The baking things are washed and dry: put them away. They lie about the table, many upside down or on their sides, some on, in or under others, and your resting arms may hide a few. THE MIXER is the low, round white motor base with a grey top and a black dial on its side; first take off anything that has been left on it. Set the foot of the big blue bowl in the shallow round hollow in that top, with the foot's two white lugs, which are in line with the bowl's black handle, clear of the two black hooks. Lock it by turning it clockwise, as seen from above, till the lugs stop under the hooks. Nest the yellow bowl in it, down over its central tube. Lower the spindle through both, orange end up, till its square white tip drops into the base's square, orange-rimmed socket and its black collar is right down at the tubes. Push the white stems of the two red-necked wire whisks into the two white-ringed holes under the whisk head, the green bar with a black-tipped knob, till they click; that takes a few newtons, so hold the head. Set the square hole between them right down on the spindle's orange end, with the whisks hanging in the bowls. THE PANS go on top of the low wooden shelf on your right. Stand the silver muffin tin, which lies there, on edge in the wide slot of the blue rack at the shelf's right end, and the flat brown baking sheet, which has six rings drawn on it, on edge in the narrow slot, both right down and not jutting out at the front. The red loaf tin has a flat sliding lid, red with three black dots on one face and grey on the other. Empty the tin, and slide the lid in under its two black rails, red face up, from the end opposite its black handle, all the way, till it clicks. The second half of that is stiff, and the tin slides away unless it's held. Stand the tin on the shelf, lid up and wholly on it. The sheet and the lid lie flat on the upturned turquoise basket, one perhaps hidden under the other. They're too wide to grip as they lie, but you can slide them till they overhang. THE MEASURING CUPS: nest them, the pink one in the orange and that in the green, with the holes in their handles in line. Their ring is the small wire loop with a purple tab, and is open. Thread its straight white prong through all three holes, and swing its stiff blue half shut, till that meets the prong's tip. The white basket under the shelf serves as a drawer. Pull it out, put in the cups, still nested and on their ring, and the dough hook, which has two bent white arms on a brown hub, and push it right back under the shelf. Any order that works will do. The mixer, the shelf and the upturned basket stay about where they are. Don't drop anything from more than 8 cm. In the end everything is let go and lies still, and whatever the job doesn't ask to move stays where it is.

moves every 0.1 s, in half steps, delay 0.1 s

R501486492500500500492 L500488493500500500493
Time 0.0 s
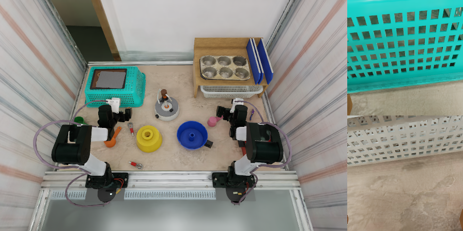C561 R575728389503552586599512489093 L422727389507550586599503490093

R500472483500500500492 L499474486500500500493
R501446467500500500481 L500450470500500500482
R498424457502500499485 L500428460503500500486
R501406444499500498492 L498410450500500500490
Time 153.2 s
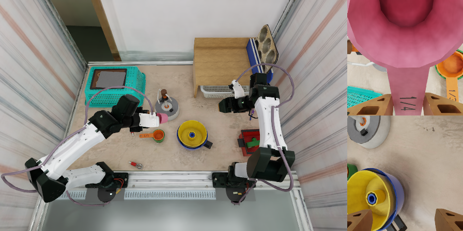C561 R557688364453583530588541526051 L469689351544578545502549413023

R593546519490538480495 L464566484468482541490
R593546519489538481500 L465562486470484540490
R595548522489538481500 L463562483470484540490
R597550524487538479500 L459562481468484541490
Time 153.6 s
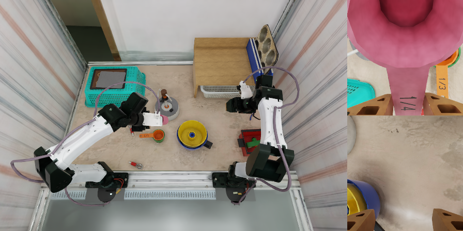C561 R568693367466587535594532511046 L468694351530588537500539408023

R594550520489538481500 L460558480470484540490
R597550518487538479495 L459558478469484542490
R600550518487540479495 L458558476467484544490
R597546518487538479495 L457556475470486544490
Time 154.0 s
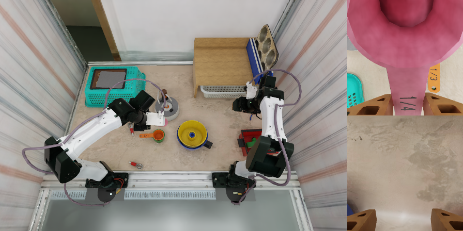C561 R579701371480591536597523496043 L467699351516595528500529404023

R599548517487540479495 L454558474469486545490
R601548516489540478500 L452558471465486548490
R593544511490536480500 L452552471469486545490
R588540508490534483500 L450552469467486546490
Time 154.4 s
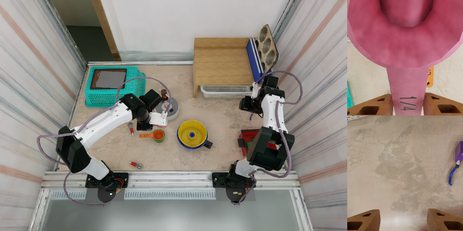C561 R591707375494594535597514480037 L466705351502598518502518402023

R579534507491532484500 L448550466468486548490
R572530504492530486500 L451546467469488545490
R562522500492524489500 L451540467472490540490
R552518497493520490500 L451536467478494534490
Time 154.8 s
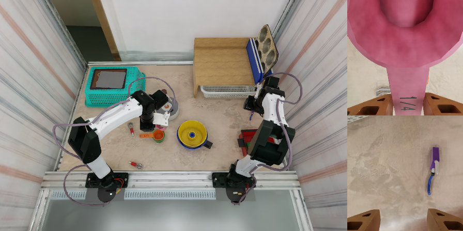C561 R598712378504594533595507469037 L465710351489599508505508400023

R547516493492518493500 L454532467484494529490
R544514493494518495500 L455534469484496526490
R541514492494516495500 L455540469484496526490
R541514492494516495500 L456544467483496527490
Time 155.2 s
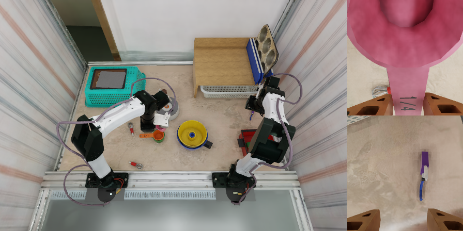C561 R601714379508594533594505465037 L464712351486599506506507400023

R538512492492514496500 L456548467483496527490
R538514492492516496500 L458544469484496526490
R538512492492516496500 L458540469485498523490
R536508491494514495500 L458534469485498523490
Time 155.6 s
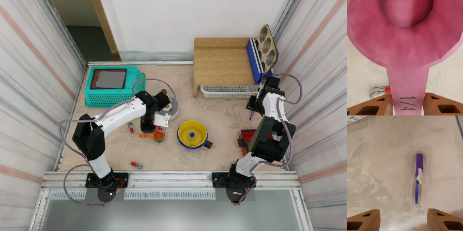C561 R603715379509594532593503463037 L464714351485599504506505400023

R533504491495512496500 L458534469485498523490
R530502490495510496500 L458532469485498523490
R530502490495510496500 L458532469485498523490
R529504489495510496500 L463526473488498521490
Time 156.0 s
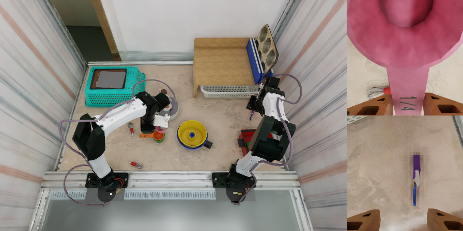C561 R604715379511594531592502462037 L463715350482598503506504400023

R529502489495510496500 L472514478492498516490
R524502492494508499500 L481502484494500509490
R514500495497504500500 L489498488495500506490
R504496499 L492498493
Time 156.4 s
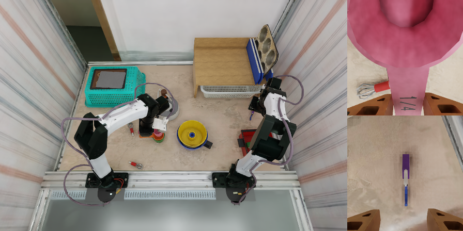C561 R607717378513595529591500458037 L459718347476597499507501400023

R500494497 L496500495
R499494498
R499494498
R498498497
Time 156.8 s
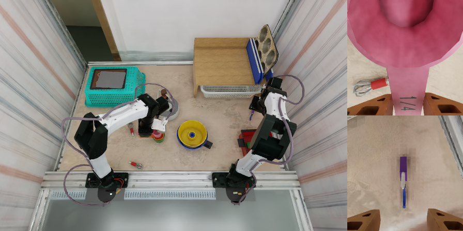C561 R608716379513595530591500458037 L458718347474597498507500400023

R496500495
R496500495
R498500497
hold
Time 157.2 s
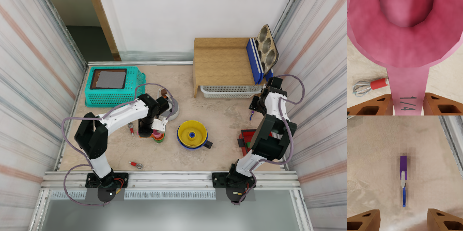C561 R608716378513595529591500458037 L458718347474597498507500400023

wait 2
L506498501
L508500501502498499490
L508498501
L507498502
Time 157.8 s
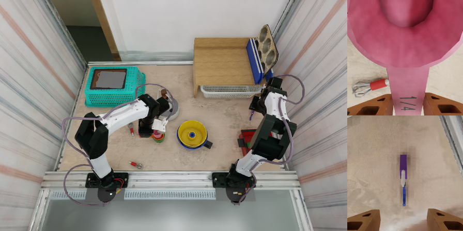C561 R607716378513595529591500458037 L459718346474597498507500400023

L508500507
L507504510505498496490
L509506509505498496490
L509508509505500496490
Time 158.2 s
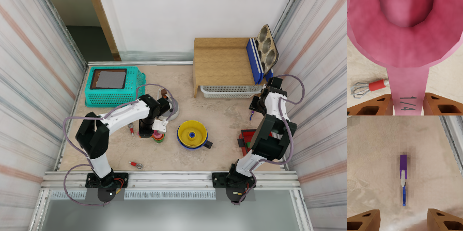C561 R607716378513595529591500458037 L459719346473596497507499400023

L507512510505500496490
L507516510505500496490
L508520511506500495490
L509522513506500495490
L511522515506500495490
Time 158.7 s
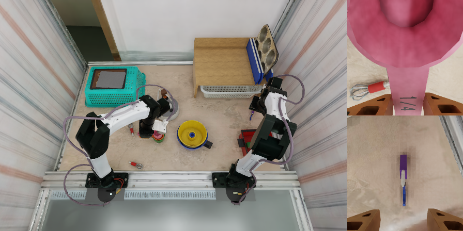C561 R607716378513595529591500458037 L459720346474596498507499400023

L511524515506500495490
L509522513506500495490
L508524511506500495490
L508524511506500495490
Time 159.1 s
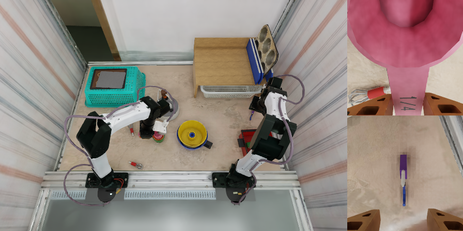C561 R607716378513595529591500458037 L459723346474597498507500400023

L508522511506500495490
L506520508505500496490
L504520505503500498490
L501520504
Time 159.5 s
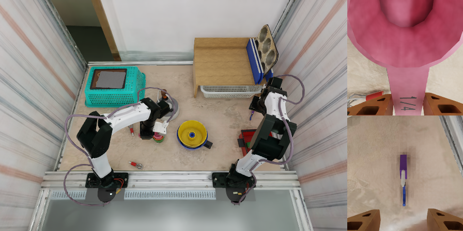C561 R607716378513595529591500458037 L459725346474597498507500400023

L502516506
L506512508
L507508510
L506508508
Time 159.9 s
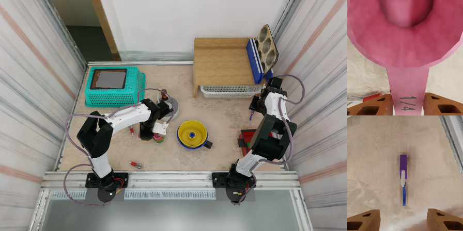C561 R607716378513595529591500458037 L459726346473596497507499400023

L506508508
L506508508
L505506506
L503504508
L501502504
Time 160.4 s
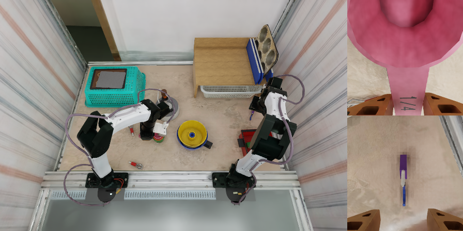C561 R607716378513595529591500458037 L459727346475597499507500400023

hold
hold
hold
hold
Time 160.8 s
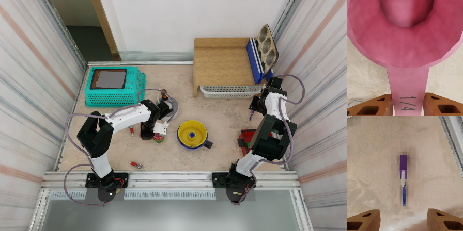C561 R607716378513595529591500458037 L459727347475597499507501400023

L500498500498500501516
L500498500498500501516
L500498500498500501514
hold
hold
